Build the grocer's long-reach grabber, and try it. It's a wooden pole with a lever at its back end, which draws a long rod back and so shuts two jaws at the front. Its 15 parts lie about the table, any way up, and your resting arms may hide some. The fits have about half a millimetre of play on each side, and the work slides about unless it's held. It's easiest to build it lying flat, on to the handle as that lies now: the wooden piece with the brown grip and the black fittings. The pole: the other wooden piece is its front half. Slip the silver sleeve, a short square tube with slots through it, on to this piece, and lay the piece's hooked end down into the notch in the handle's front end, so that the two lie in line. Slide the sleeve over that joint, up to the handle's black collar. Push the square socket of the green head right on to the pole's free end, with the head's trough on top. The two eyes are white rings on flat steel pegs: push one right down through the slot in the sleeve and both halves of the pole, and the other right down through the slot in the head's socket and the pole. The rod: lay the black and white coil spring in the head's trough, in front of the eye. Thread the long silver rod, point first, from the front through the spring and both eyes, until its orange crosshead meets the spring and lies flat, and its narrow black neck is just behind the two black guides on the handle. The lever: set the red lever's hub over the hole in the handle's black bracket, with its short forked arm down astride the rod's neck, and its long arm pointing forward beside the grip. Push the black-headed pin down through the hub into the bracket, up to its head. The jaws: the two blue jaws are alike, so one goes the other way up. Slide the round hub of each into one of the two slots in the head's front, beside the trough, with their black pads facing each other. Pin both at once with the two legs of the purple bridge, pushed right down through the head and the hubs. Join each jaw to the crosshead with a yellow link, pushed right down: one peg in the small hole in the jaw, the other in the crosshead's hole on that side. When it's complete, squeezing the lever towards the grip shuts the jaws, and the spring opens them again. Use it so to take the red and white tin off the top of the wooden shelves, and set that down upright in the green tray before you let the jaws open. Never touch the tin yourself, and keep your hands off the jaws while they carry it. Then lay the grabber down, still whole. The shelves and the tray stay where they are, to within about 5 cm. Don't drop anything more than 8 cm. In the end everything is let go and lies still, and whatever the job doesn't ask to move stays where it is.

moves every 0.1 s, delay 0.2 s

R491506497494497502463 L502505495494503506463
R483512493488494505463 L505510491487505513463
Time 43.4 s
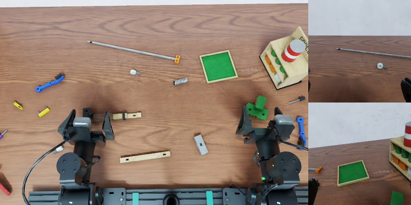C571 R572680308501508600599512498094 L447683308507510599600500493093

R466518484479488508483 L511509481480514525483
R456516477474486510500 L515500475476523534500
R452519469471486505500 L519501472474533537500
R455523465470489500500 L520505472474540536500
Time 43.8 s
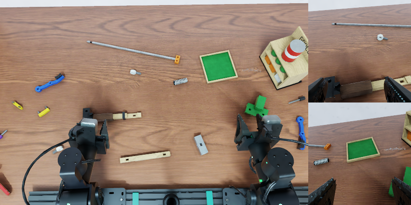C571 R560692302485535592598517510058 L448695301511543589598513482057

R462523464475492492500 L521507473477547529500
R468523464480495487500 L521508474479551523500
R476522472489497485500 L522509475482554513500
R481520480496500486500 L523510476485556506500
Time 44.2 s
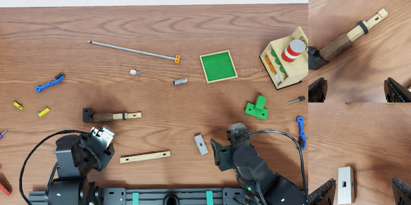C571 R542707285471570565595513529058 L453705288524580555575521437057

R488515495501503492500 L523511479489553497500
R491511506504505498500 L523511483493550491500
R496506511504505501500 L520510493499537490500
R502509507503503498500 L518511500504526491500
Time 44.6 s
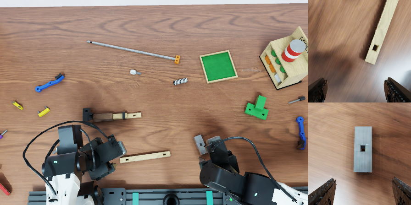C571 R536715280477577559594503533058 L459714276541590514534499406057

R504506505502502497500 L514508505506515494500
R504503504502502498500 L512507500503508495500
R504501504502502498500 L509502500502504496500
R504500504502502498500 L507499501501503496500
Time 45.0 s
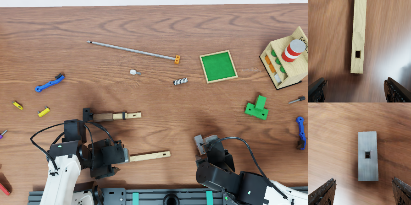C571 R535717280477577560594502533058 L463718276547588506515498401057

R503500504502502499500 L506498502501502497500
R503500504502502499500 L506497502502502497500
R503500504502502499500 L506497503502502497500
R504500504502502499500 L505497503502502497500
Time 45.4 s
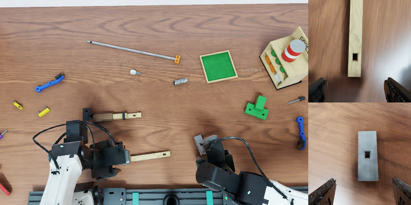C571 R535717280477577560594502533058 L463719276548588505514498401057

R504500504502502498500 L505497502502502497500
R503500504502502499500 L505497502502501497500
R503500504502502499500 L505497502502501497500
R503500504502502499500 L505497502501501497500
R504500504502502499500 L505497502501501497500
R504500504502502498500 L505497503502501497500
R504500503502502498500 L505497503502501497500
R503500503 L505497503502501497500
R502499503 L505497502501501497500
R502499503 L505497503501501497500
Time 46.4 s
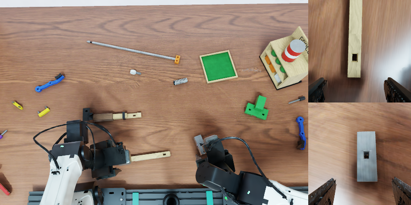C571 R535718281478577560595501532058 L463719276548588505514498401057

R502499503 L505497503502501497500
R502499502 L505496503502501497500
R502499502 L505497503502501497500
R501499502 L505497502501501497500
R501499502 L505497502501501497500
R502499503 L505497503502501497500
R502499503 L505497503502501497500
R501499502 L505497502502501497500
R501499502 L505497502501501497500
R501502504 L506500503501502497500
R500506506 L507504503501502497500
R501511508 L509508502501501497500
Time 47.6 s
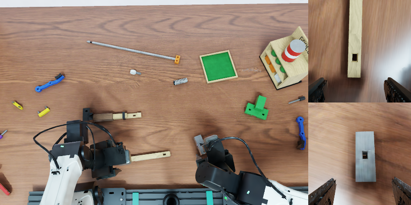C571 R535718281478577561595502532058 L463719276548588505514499401057

R503514507 L510509500500501496500
R503513505499499497500 L509508500499500496500
R502511503499498497500 L508506500499500496500
R501510502 L508505500499500497500
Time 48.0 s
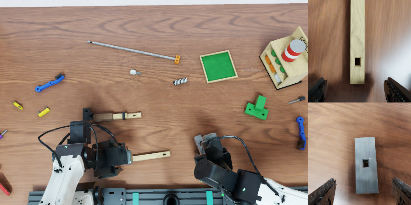C571 R535721284479576562595502530058 L464723277548588506512500401057

R501510502 L509505501499500497500
R501510502 L509505501499499497500
R501509502 L507504500499499497500
R501507501 L506502499499499497500
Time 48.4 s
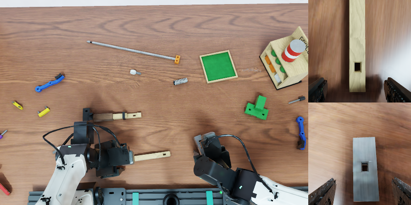C571 R534723285479576562595501531058 L466725277548587506511500401057

R502505500 L506500500499500497500
R501502500 L505499501
R501502500 L505499501
R501502500 L504499500
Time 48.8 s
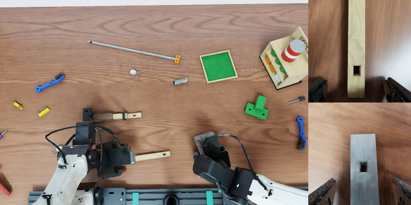C571 R535725285480577561595499531058 L466726277549587506512500401057

R501502500 L504499500
R501502500 L504499500
R501502500 L504499500
L504499500
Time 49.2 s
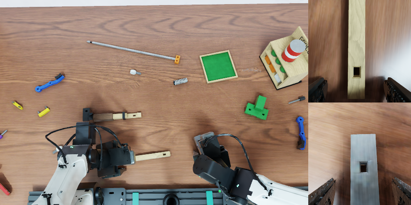C571 R535725285480577561595499531058 L466726277549587506512500401057

L504499500
L503499500
L502499500
hold
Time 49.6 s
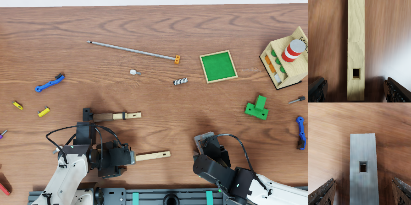C571 R535725285480577561595499532058 L467726277550587505512499401057

hold
R500500500500500500460 L501499501500500499460
R500500500500500500460 L501499501500500499460
R500500500500500500464 L501499501500500500465
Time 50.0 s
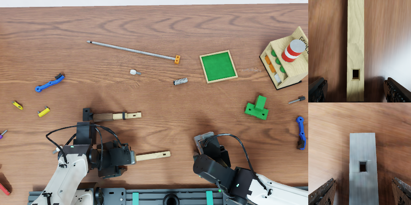C571 R535726285480577561595499532036 L467726277550586505512499401035

R500500500500501500476 L500499501501500500482
R500500500500500500477 L500499501501500500485
R500500500500500501477 L500500501500500500485
L500500500500500500485
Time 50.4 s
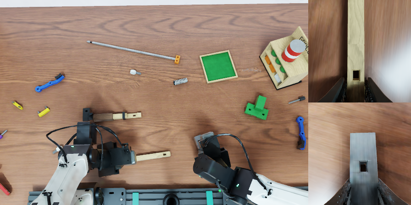C571 R535726285480577561595499532024 L467726277550586505512499401016

R498495501 L500495504502499500490
R495489503501500502490 L499490508503499500490
R493480504 L499482508
R491471505502500503490 L499472511504500500490
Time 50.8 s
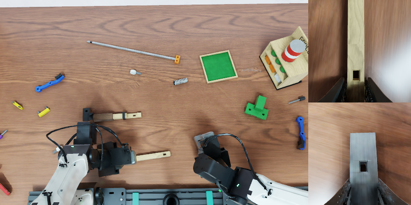C571 R535726285480577561595499532024 L467726276550586504512498401016

R488459510502497503490 L500461524510501500490
R487450514502493502490 L501455532513501501490
R489451526500479496490 L505457551519503501490
R490454534498466491490 L508460566524504502490
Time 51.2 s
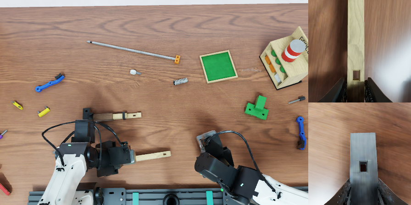C571 R537718286483579559595497532024 L468718278550586505512499401016

R491459539500450488490 L509463576527504503490
R488463539502438488490 L509466577526504504490
R486465538509432491490 L508466573525504504490
R483463538516429496490 L507464570524503504490
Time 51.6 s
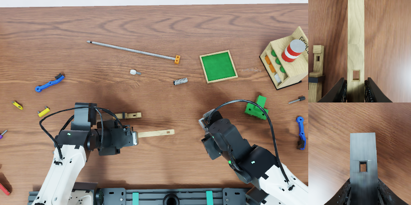C571 R541707300478584550582488556024 L472708300551582525506526404016

R483458540527430500490 L504463552519502503490
R484458541534432503490 L501463535514502503490
R479463534535442504490 L500469521510501502490
R474468527533452505490 L499474515507501502490
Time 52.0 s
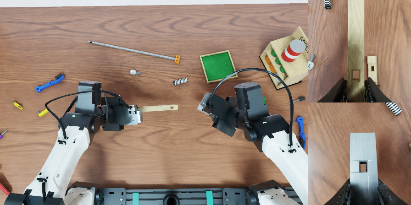C571 R541700314455580541536474590024 L474699316550577538503543410016

R468477512523468505490 L499481510505501502490
R468484505513480504490 L499483510506501502490
R473487501506489503490 L499485510506501502490
R477490499502493503490 L499486509505501502490
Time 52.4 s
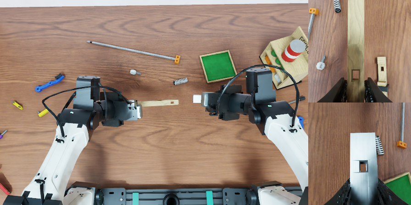C571 R535695321440569541504451587024 L474697318550577539503544410016

R484489501502496503490 L499486509505500502490
R488489502502497503490 L499486509505500502490
R490489502501498503490 L498485510506500502490
R490490502501498503490 L498485510506500502490
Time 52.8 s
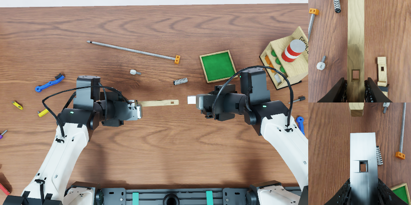C571 R532696321438568539500451587024 L474697318550577539502544410016

R490490502501498503490 L498485509506501501490
R490490502501498503490 L498485509505501501490
R490490501501498503490 L499485509505500501490
R490490501501498503490 L499485510505500501490
R492490502500499503490 L498485510506500501490
R493491502500499503490 L499485510506500501490
R493490502501499503490 L499485510506500501490
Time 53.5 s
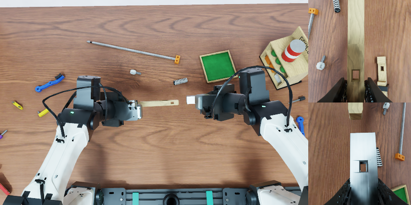C571 R531695321438568539500450587024 L474697318550577539502544410016

R493490502501498503490 L498485510506500501490
R493490502501498503490 L498485510506500501490
R493491502501498503490 L498485510506500501490
R493490502501499503490 L499485510506500501490
R493491502501499503490 L499485510506500501490
R493491502501498503490 L498486509505500501490
R493491502500498503490 L498487508505500501490
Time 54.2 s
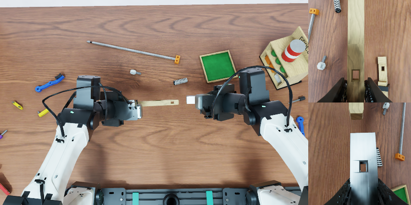C571 R531695321438568539500450587024 L474696318550577539502544410016

R493491501 L498487508505500501490
R493491502 L498488508504500501490
R493490502 L498488508504500501490
R493490502 L498488507505500501490
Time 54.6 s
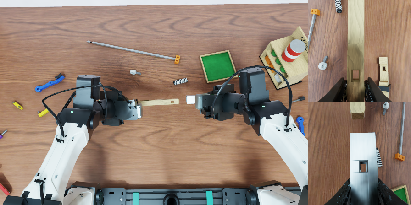C571 R531695321437568539500450587024 L474696318550577540502545411016

R493490502 L498490506504500501490
R493490502 L498490506504500501490
R493490502 L498490506504500501490
R494492500 L498490506504500501490
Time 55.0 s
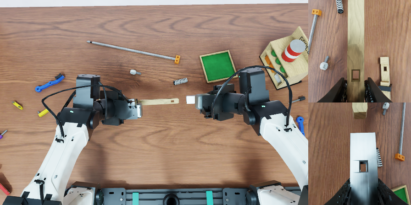C571 R531695321437567539500450587024 L474696319550577540502545411016

R493492499 L497485509506500502490
R492491499500499502490 L496481511508500503490
R494492500 L497482510507500503490
R497495500 L497486507505500502490
